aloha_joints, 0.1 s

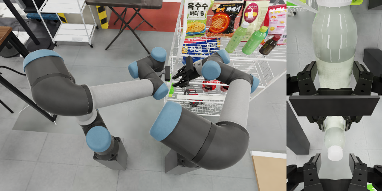R joints -209 -107 124 -84 -55 -126, 364 -135 -55, 0 66 -75, 100 0 0, 46. L joints -234 -92 120 -116 -89 36, 363 -9 -128, 0 4 -100, -100 -1 0, 57. Camera -190 17 701, 50 3 -86, 8 -100 0
[-4.085, -1.606, 2.089, -2.022, -1.545, 0.624, 0.67, -3.641, -1.866, 2.163, -1.466, -0.957, -2.197, 0.54]

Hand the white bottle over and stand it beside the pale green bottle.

[-4.085, -1.606, 2.089, -2.022, -1.545, 0.624, 0.21, -3.650, -1.872, 2.154, -1.451, -0.963, -2.208, 0.54]
